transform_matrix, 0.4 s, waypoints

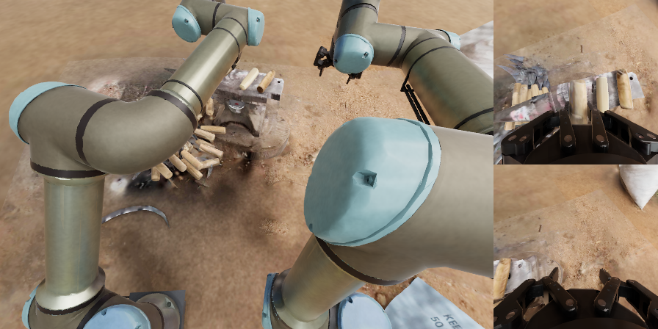R 680 -337 482, 28 -22 -94, -53 -85 4, 87. L 825 21 436, 19 -16 -97, -54 -84 4, 39. Camera 77 -4 957, 50 -4 -87, -4 -100 2
right matrix: 0.803 -0.529 0.275 0.680 -0.484 -0.848 -0.217 -0.337 0.348 0.041 -0.937 0.482; gripper: 0.087
left matrix: 0.822 -0.536 0.191 0.825 -0.512 -0.843 -0.162 0.021 0.248 0.035 -0.968 0.436; gripper: 0.039

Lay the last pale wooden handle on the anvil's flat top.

right matrix: 0.803 -0.529 0.275 0.680 -0.484 -0.848 -0.218 -0.337 0.348 0.042 -0.937 0.482; gripper: 0.088
left matrix: 0.827 -0.528 0.193 0.827 -0.504 -0.849 -0.160 0.019 0.248 0.035 -0.968 0.393; gripper: 0.000
